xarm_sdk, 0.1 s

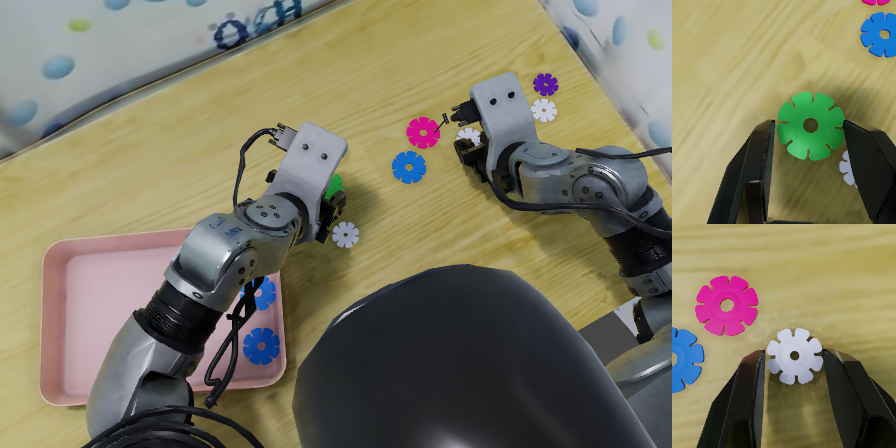R 298 -220 26, 63 -1 -78, -5 -100 -2, 30. L 307 -29 48, 38 -51 -77, -79 -61 1, 40. Camera 87 48 713, 25 -11 -96, -39 -92 0
right.set_servo_cartesian([297.8, -220.2, 26.5, -178.4, -38.9, -3.6])
right.set_gripper_position(311)
left.set_servo_cartesian([307.0, -29.1, 47.6, 179.1, -39.3, -52.0])
left.set_gripper_position(417)

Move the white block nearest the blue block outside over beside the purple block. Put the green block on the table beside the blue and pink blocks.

right.set_servo_cartesian([304.8, -240.9, 27.5, -179.1, -39.1, -6.6])
right.set_gripper_position(285)
left.set_servo_cartesian([311.7, -45.5, 42.8, 179.2, -39.2, -55.0])
left.set_gripper_position(389)
